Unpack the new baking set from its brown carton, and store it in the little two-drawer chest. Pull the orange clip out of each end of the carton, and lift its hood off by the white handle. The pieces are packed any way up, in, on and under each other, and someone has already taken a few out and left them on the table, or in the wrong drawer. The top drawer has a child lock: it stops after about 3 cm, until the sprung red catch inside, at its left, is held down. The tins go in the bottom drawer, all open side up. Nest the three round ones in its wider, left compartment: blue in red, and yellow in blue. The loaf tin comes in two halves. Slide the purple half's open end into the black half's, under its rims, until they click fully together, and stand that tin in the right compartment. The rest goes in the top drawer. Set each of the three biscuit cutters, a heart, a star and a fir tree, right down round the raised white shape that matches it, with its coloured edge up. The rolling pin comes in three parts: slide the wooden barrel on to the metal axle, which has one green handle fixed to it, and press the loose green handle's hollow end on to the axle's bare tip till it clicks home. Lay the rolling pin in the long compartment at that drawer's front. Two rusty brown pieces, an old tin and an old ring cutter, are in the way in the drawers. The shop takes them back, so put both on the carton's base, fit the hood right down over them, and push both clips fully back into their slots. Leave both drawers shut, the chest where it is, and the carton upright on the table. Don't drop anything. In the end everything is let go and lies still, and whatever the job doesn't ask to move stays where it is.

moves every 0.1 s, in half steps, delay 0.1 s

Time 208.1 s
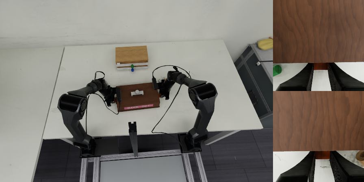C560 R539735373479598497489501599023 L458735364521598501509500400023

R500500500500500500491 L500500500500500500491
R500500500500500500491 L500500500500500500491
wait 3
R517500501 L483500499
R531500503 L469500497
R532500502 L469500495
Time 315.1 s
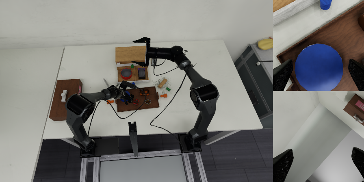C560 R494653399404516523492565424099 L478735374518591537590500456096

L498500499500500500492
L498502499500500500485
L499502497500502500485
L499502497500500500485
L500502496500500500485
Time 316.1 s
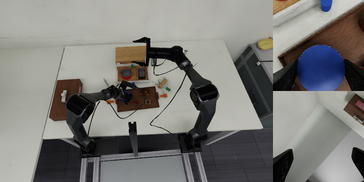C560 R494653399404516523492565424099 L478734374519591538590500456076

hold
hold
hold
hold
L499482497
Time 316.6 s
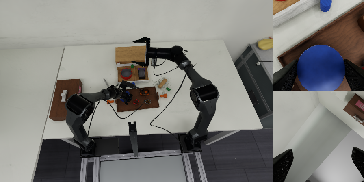C560 R494653399404516523492565424099 L478734374519591538589500455076

L499462497
L497436501501500498490
L501412512504500495490
L504394530509498480490
L502386543513494466490
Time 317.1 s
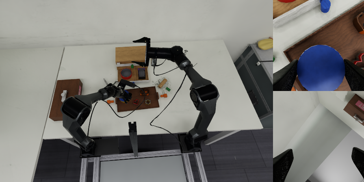C560 R494653399404516523492565424099 L477727373519591536590498456076

L500388548515492458490
L500388548516494457490
L500388548515494458490
L501388547515496458490
L501388545515496458490
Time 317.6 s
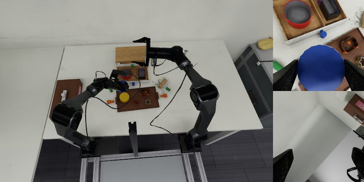C560 R494653399404516523492565424099 L476706382542580544589474462076

L502388543517496459490
L502388543517496459490
L500386542517494459490
L500384542517494457490
L499382541517496457490
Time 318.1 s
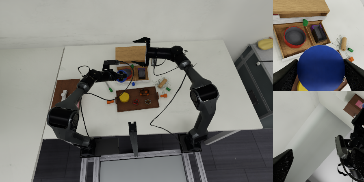C560 R494653399404516523492565424099 L475689390559562552581452466076

L499382539517496457490
L499380539517496457490
R485502504 L500384538517496459490
R472504507 L498388537517496459490
R461506513 L498388539516496457490
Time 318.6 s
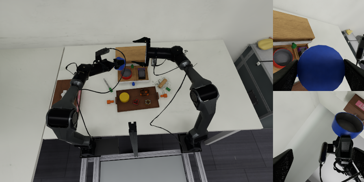C560 R493653399404516523493565424099 L473670397569541560568436466076

R455508517 L497384540516496455490
R467508518 L500414529512500468490
R484506515 L502444514509502484490
R492504512 L505472504506504496490
R499502513 L504480502505504498490
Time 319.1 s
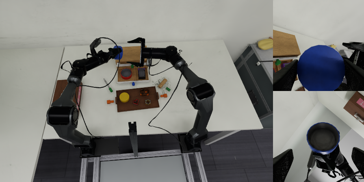C560 R487654399404515521494565424099 L472656403573522565555424464076

R497504512 L504482502
R498504510 L504482500
R498504508 L504484500
R499502506 L502490501
L502494501
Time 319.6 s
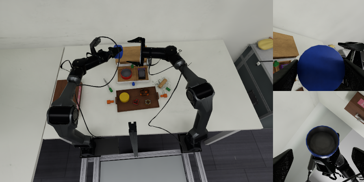C560 R487654401404515523493565424099 L473654403574520564553424462076

hold
hold
hold
R480506504503500499495
R465508508503498499495
R463508509
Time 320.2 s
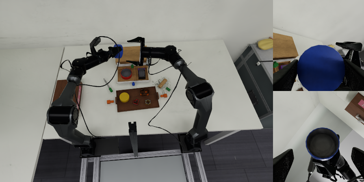C560 R484655402404516523493565425095 L473654403574520564553424462076

R465508508
R471506506503500499500
R473504505
R480502504
R483502503
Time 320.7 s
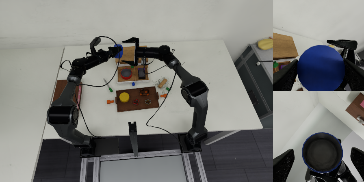C560 R478656403404516522494566425095 L473654403574520564553424462076

R485502504
R485502504
R483502503
R486502502
R490500502
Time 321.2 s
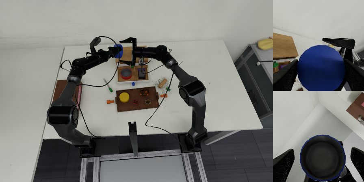C560 R475657404404516522494566425095 L473654403574520564553424462076

R497500501
hold
hold
R500498500500500500492
R500498500500500500492
R500498500500500500485
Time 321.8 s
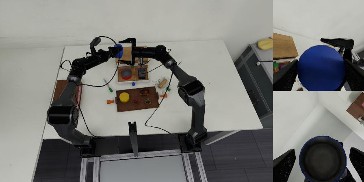C560 R474657404404516522494566425088 L473654403574520564553424462076

R500500500500500500485
R500500500500500500485
R500500500500500500485
R500500500500500500492
R500500500500500500492
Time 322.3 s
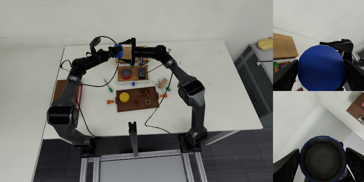C560 R474657404404516522494566425076 L473654403574520564553424462076

R500500500500500500492
hold
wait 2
L500502500500500500514
L498500499500500500513
L500500500500500500509
